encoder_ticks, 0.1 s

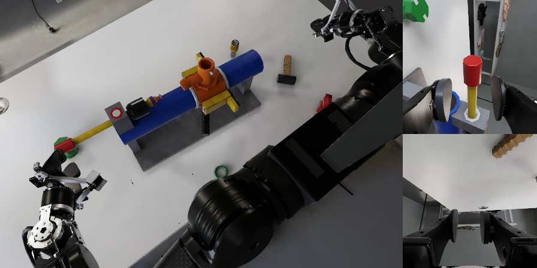R joints -7 53 18 75 54 15 -41, 313 -470 156, 76 -11 -64, 15 99 1, 35. L joints 25 -72 -10 93 22 -5 -20, 321 354 232, 87 -33 -38, 39 -3 92, 46. Camera -6 206 852, 30 -21 -93, -58 -82 0
1968,2646,2253,2897,2666,2221,1582,35,2331,1233,1931,3104,2303,1994,1817,46

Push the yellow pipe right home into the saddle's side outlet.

1968,2646,2253,2897,2666,2221,1582,35,2325,1230,1932,3102,2303,1997,1816,47
